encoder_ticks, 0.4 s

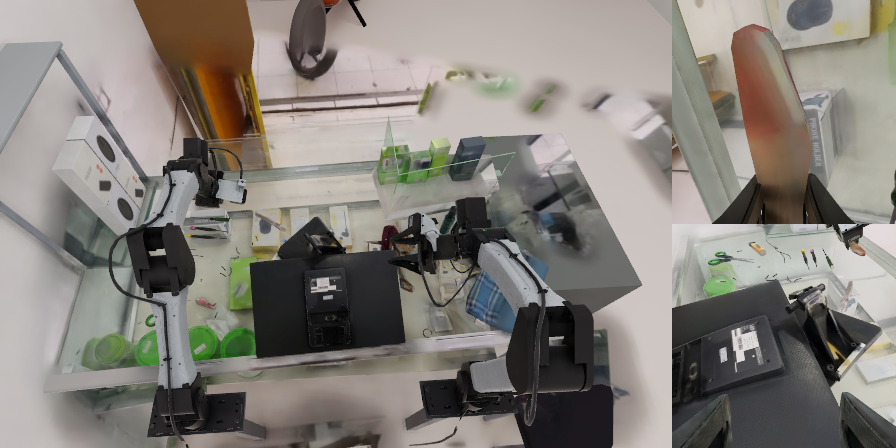R joints -1 83 54 -36 -67 -62, 293 -158 185, 18 92 -35, 98 -20 -2, 55. L joints 1 141 127 -53 4 99, 574 306 57, 40 -6 -92, -90 15 -40, 21. Camera -103 -3 937, 53 -3 -85, -6 -100 0
2038,2992,2667,1635,1283,1344,55,2054,3652,3493,1448,2089,3176,21

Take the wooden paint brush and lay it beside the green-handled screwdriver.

2038,2992,2667,1635,1283,1344,56,2062,3692,3486,1437,2089,3184,0
